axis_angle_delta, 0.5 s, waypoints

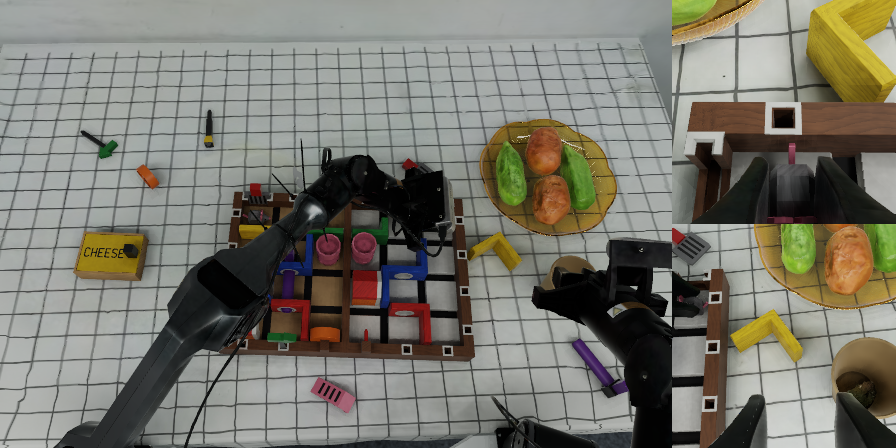R 205 -323 239, 66 -7 -74, -10 -99 0, 28. L 375 -213 49, -5 -74 -67, -100 7 0, 18. Camera 0 -2 866, 42 -3 -91, -4 -100 2

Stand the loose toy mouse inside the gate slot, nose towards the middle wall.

right position: 0.0 0.0 0.0; rotation: -0.78 0.16 0.60 0.3; gripper: 2.8
left position: 0.2 0.0 -0.4; rotation: 0.83 -0.56 -0.05 0.6; gripper: 3.3
